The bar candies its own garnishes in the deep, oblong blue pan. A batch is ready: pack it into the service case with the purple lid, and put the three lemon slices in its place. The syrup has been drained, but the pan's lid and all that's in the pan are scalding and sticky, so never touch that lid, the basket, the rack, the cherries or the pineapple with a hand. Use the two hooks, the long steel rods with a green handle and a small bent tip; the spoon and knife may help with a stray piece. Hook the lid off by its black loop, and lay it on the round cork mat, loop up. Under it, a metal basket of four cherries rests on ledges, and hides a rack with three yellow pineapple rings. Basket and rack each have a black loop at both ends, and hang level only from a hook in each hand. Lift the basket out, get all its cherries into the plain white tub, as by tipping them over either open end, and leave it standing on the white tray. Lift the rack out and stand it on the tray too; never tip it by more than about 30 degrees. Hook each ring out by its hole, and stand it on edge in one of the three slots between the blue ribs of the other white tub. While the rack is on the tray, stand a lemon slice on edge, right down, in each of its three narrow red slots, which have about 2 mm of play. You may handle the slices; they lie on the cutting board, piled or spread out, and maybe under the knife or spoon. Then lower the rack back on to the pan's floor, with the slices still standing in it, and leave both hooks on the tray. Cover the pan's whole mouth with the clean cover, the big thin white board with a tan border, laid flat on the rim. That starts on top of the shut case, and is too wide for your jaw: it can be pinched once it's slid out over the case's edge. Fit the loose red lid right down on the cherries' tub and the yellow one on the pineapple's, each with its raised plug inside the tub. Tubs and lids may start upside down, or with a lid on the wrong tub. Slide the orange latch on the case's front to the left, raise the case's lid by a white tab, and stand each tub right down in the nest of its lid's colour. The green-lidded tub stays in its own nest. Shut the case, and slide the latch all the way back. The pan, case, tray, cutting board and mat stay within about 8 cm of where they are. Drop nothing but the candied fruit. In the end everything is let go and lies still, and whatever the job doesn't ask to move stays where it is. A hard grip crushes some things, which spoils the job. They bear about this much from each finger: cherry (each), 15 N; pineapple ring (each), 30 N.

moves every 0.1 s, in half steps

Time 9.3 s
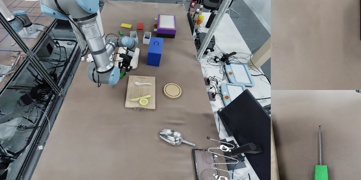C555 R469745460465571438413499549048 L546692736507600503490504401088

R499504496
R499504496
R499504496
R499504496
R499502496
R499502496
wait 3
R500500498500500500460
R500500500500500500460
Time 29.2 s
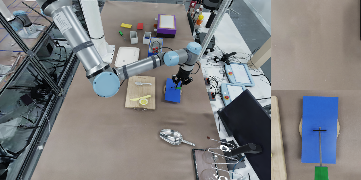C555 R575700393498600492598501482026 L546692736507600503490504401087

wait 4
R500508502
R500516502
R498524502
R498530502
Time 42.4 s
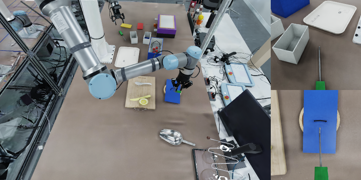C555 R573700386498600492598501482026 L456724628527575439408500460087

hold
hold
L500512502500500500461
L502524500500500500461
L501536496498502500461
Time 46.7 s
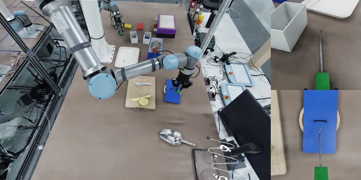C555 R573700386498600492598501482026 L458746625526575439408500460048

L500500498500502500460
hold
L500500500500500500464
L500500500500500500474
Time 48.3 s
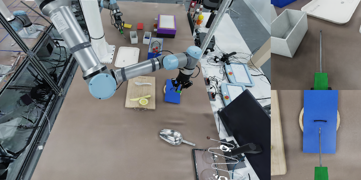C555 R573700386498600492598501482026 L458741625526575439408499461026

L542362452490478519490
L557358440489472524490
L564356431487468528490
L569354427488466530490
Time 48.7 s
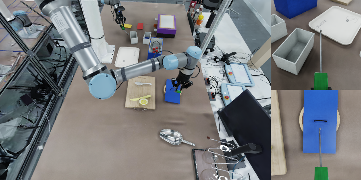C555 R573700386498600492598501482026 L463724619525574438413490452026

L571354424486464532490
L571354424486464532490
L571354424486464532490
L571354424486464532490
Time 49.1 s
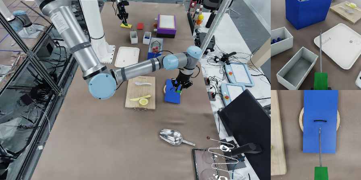C555 R573700386498600492598501482026 L473705608525574438424475440026

L573354422486464532490
L573352420486464532490
L573352420486464532490
L573352422486464532490
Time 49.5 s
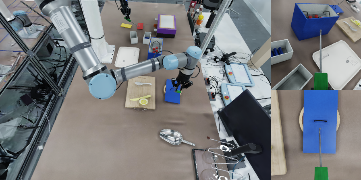C555 R573700386498600492598501482026 L481690600524574437436463432026

L573352422484464532490
L571352423484464532490
L553386441489474524490
L535420461492482517490
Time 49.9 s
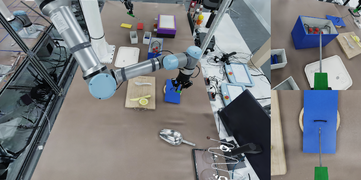C555 R573700386498600492598501482026 L490672590524573436454451426026

L519452477495490509490
L509474489497494504490
L503486496
L502492498
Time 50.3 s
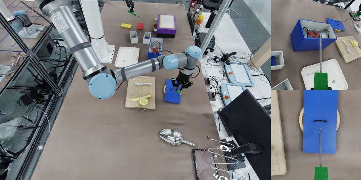C555 R573700386498600492598501482026 L492668588524573436458448426026

L502496498
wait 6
L503502496499496504490
L507506491497492508490
L514512484494486515490
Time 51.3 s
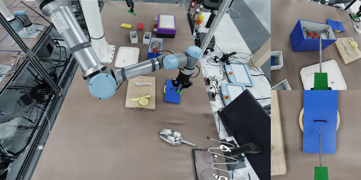C555 R573700386498600492598501482026 L492667587524573435460447425026

L521518477493478521490
L528522470489472528490
L536524463486466532490
L543526454485460538490
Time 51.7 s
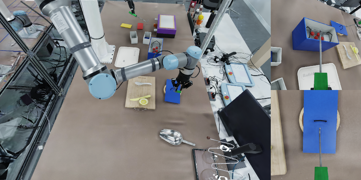C555 R573700386498600492598501482026 L495669584523572435471441424026

L550526447481456543490
L557526440480452547490
L564524433478448551490
L569520427477444553490
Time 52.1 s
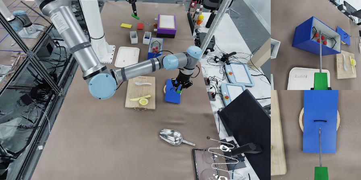C555 R573700386498600492598501482026 L501672578523571434497432426026

L575516420477442557490
L580510415475440560490
L583504411476440562490
L585498409476438564490
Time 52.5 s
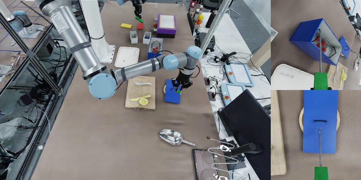C555 R573700386498600492598501482026 L510674568522570432531429437026

L589490406476438564490
L589484404476438564490
L589478404476440564490
L589470406478442561490
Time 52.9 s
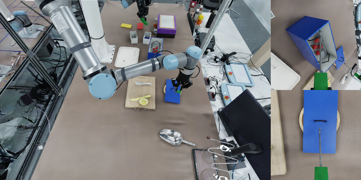C555 R573700386498600492598501482026 L522672555521568430567438459026

L587464408478444561490
L583460411479446559490
L580456415481450555490
L575456422482452553490
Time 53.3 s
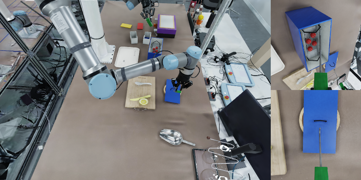C555 R573700386498600492598501482026 L532667544521567429587454482026

L567454427484456548490
L560456436485460542490
L553458443487466538490
L544464452488472532490
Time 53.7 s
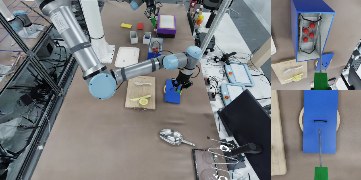C555 R573700386498600492598501482026 L539662536520566428596471500026

L536470463491478525490
L525478473494484519490
L516486484495490511490
L511494491499494506490
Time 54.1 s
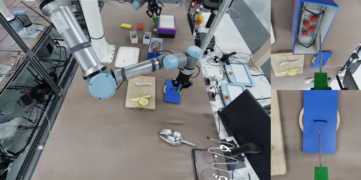C555 R573700386498600492598501482026 L543659532520566427597479508026

L505498495
L504500498
hold
hold
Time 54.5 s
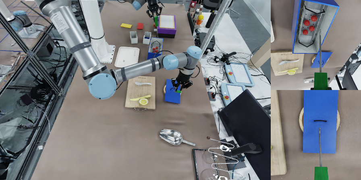C555 R573700386498600492598501482026 L543659532520566428598480509026

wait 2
R500500500502500498490
R500496502502504498490
R501494506499508496490
R501488510499514494490
R504482514499520490490
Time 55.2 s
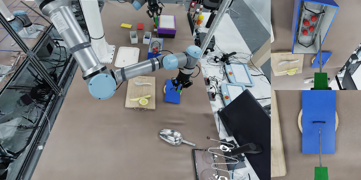C555 R574699387499600492598499479026 L543659532520566428598480509026

R504478520498524488490
R505474526498530486490
R506468531500536484490
R506464535500540482490
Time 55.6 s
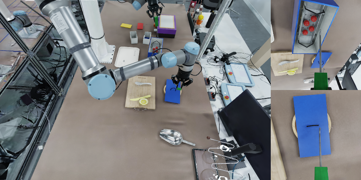C555 R574696389504600491594494468026 L543659532520566428598480509026

R507458539501546480490
R507454543503550475490
R508448547505554473490
R507444552507556473490
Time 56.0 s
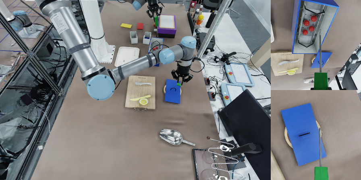C555 R576691395512599491585485449026 L543659532520566428598480509026

R507440554510560470490
R505436558512562470490
R504432560516564468490
R502428560518564467490
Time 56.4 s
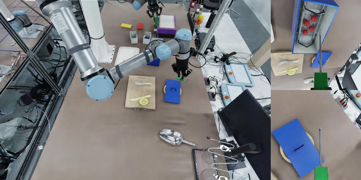C555 R577683401522597491567479429026 L543659532520566428598480509026

R498426563522566467490
R496422563524566467490
R494420563528566466490
R492418564530566468490
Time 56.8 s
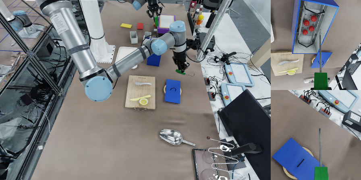C555 R577674409533594493542479412026 L543659532520566428598480509026

R490418564532564468490
R488418564534562469490
R486418562536560469490
R483418561539558471490
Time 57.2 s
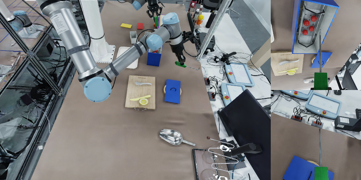C555 R576663417544590495514488402026 L543659532520566428598480509026

R483420557539556473490
R481422555541554475490
R480424551539550477490
R480428547539546477490
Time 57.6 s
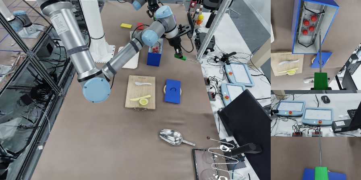C555 R574654423553585499491504400026 L543659532520566428598480509026

R479432543538542479490
R481438539534538482490
R482444535532534484490
R484452530529528486490
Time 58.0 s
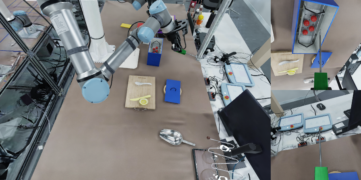C555 R572646428560580502476520405026 L543659532520566428598480509026

R485460524525524489490
R488468520519518492490
R490478513513512494490
R493486509510508497490
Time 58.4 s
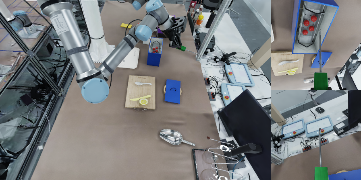C555 R570642431563578504469529409026 L543659532520566428598480509026

R497492504506504497490
R498496502
hold
hold
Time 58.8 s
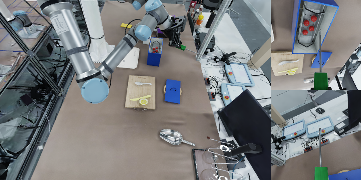C555 R570641431564577504468531410026 L543659532520566428598480509026

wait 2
R499502504
R497504510504502501490
R499508522510506503490
R497514539517510504490
R497518557525514505490
